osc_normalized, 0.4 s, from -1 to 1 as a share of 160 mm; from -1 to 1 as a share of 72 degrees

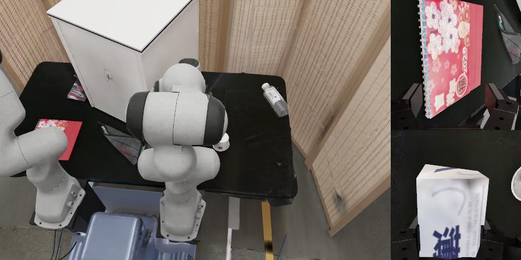R 320 -251 151, 0 0 -100, -29 -96 0, 45. L 251 563 120, 1 -81 -59, 0 -59 81, 60. Camera -442 -343 1200, 56 5 -83, 9 -100 0

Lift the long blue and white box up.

[-0.016, -0.002, 0.035, 0.000, 0.002, -0.021, 0.87, -0.002, -0.016, 0.034, 0.008, -0.005, -0.013, -0.40]
